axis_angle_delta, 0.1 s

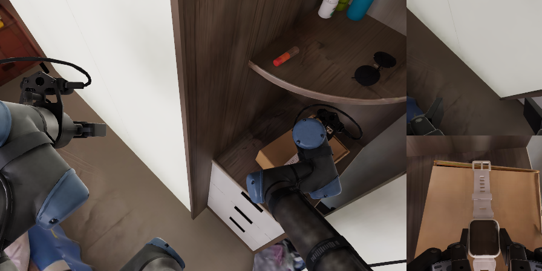R 485 -371 141, 33 -39 -86, -76 -65 0, 37. L 379 284 414, 48 -1 -88, 0 -100 1, 88. Camera 61 7 996, 47 -1 -88, 1 -100 2

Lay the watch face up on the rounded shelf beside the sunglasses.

right position: -0.1 0.1 0.7; rotation: -0.03 -1.00 -0.08 0.2; gripper: 0.0
